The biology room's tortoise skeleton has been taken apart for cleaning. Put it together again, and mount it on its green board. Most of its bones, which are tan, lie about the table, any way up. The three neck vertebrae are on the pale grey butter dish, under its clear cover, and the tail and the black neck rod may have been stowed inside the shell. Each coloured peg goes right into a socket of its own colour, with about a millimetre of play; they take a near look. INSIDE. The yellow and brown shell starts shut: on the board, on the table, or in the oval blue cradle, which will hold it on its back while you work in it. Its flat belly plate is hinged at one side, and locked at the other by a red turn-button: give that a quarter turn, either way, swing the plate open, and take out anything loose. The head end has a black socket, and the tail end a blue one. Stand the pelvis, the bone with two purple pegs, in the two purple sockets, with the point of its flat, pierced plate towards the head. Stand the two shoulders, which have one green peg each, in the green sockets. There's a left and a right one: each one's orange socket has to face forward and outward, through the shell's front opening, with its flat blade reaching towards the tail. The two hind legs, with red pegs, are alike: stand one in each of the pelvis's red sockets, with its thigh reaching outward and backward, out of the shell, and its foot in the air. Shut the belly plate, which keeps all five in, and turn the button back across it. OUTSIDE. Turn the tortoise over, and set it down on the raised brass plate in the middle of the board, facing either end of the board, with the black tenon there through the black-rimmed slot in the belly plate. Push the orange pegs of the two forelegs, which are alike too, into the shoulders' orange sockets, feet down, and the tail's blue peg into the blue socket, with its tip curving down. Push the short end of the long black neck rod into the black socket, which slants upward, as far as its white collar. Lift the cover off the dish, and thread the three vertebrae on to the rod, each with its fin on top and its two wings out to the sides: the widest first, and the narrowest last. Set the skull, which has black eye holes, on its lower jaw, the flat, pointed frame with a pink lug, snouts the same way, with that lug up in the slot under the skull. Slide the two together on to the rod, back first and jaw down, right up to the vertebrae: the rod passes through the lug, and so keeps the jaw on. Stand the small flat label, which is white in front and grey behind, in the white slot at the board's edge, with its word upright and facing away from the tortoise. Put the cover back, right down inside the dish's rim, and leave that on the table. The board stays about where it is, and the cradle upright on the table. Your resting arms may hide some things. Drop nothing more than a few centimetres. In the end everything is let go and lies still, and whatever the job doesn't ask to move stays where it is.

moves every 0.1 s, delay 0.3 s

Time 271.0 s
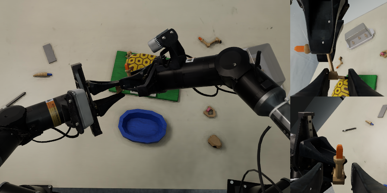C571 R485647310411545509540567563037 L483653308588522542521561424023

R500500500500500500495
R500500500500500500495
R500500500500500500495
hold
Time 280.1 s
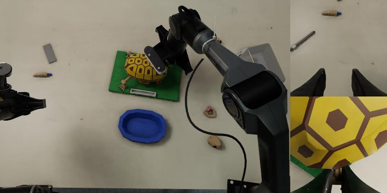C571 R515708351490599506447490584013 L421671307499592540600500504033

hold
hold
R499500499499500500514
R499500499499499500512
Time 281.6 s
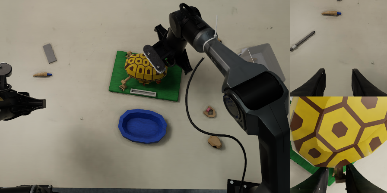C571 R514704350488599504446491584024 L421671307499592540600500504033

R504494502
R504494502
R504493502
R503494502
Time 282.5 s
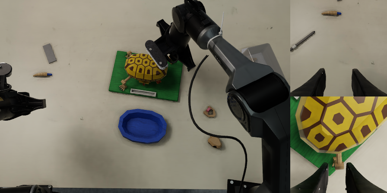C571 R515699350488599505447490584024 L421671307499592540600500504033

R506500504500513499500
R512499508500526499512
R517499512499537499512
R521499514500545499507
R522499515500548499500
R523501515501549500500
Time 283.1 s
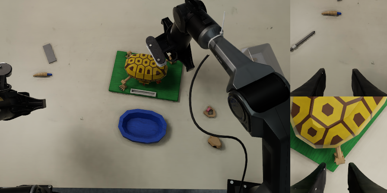C571 R517699352491599506462491592032 L421671307499592540600500504033

R523500515502549500500
R523502514502549500500
R523502514503549501500
R523504514504548501500
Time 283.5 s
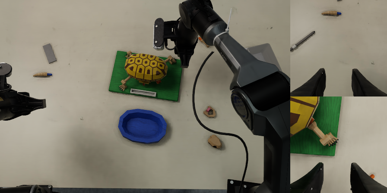C571 R525698356498599511514490598035 L421671307499592540600500504033

R524507513504548501500
R524508513505548502512
R524510513506549502512
R524511513507548503507
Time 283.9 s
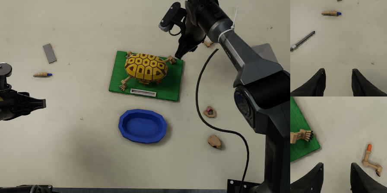C571 R532697360505599515563486576035 L421671307499592540600500504033

R523512514508548503500
R523513515510547504500
R523513515511547504500
R523513514512547505500
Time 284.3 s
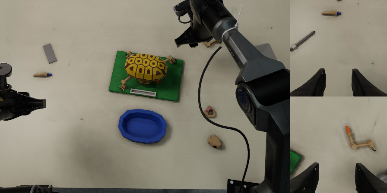C571 R539698363512598516591483537047 L421671307499592540600500504033

R524514513512547505500
R523515511512545505500
R523516510512543505500
R517514507509532504500
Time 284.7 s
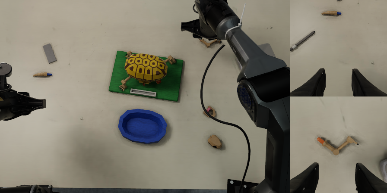C571 R547699368519596521596486476047 L421671307499592540600500504033

R513513505507523503500
R507511502503511501500
R503511501501505500500
R501510500
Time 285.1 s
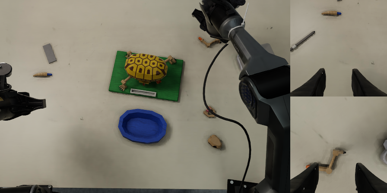C571 R554701371524594524578496437047 L421671307499592540600500504033

R500510500
R500510500
R500510500
R500508500
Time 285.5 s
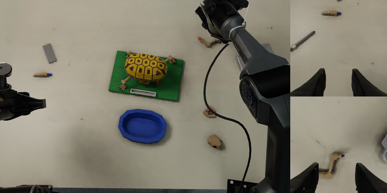C571 R555701372526594524571499429047 L421671307499592540600500504033

R500505499
R500502499
hold
hold
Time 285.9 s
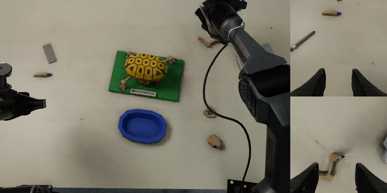C571 R555703372526594524571498430047 L421671307499592540600500504033

hold
R501507502
R503514504
R506524507
R509530508
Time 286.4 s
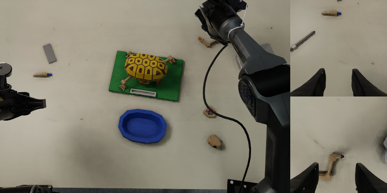C571 R555704372526594524571498430047 L421671307499592540600500504033

R510528508
R509524507
R506514504
R503505503
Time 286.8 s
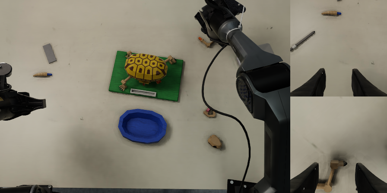C571 R557711374526594524572498430047 L421671307499592540600500504033

R502500502
R502499501
R502499501500500500469
R502499501500500500469
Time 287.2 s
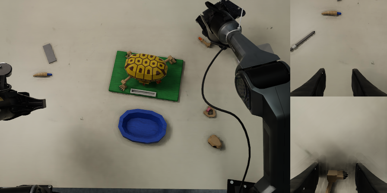C571 R558716375526594523572498430047 L421671307499592540600500504033

R501499501500500500481
R501499501500500500493
R500499501500500500493
R500499501500500500493
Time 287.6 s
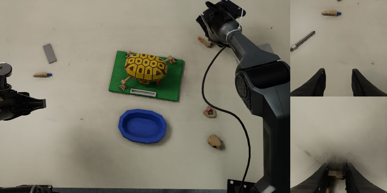C571 R558716375526594523572498430024 L421671307499592540600500504033

hold
hold
hold
hold
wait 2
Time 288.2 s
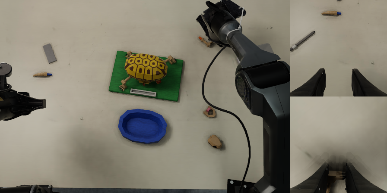C571 R559716375526594524571498430023 L421671307499592540600500504033

R500493500 L506495505501501498500
R500485499 L511490509502501496500
R489476497501502504490 L525477520505501490500
R478467495502504508490 L538468529507501485500
R457462492504507515490 L550459533507502481500
R440462489505509521504 L557455533507502478500
R428463484505510525500 L561453529506503477500
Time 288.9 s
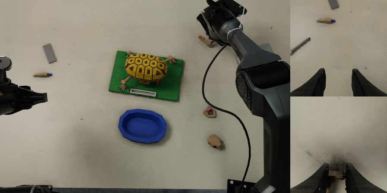C571 R558713375525594523571498429023 L425666311504590544600494503033

R425463480504510527490 L562452525505504477500
R428462476502510527490 L562452519504505477500
R429462474500510527504 L562452515503506477500
R431461472499510527500 L556468515501505481500
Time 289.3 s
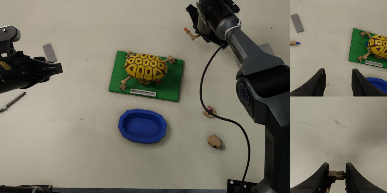C571 R541702372508596526562515423023 L442650322525581552596471498033

R433459470498510527490 L550484516500504485500
R436458467496509526490 L535502516499502492500
R438456466496508526504 L523510516500500496500
R440454464494507526500 L512508512
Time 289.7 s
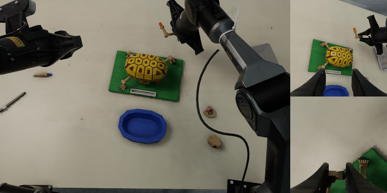C571 R521692366487595527549530418023 L459636327545571554587452491033

R442453461493507526490 L506504507
R445451459492506526490 L503503504
R448450457491506525504 L502503502
R455454461491505523500 L502503502
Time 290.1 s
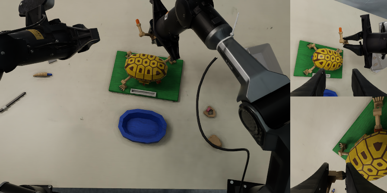C571 R502679356465590525532537413023 L468638331550569552584447490033

R461458464491504520490 L502503502
R472469473493503515490 L502503502
R481477480495503511504 L501503501
R490486488497502507500
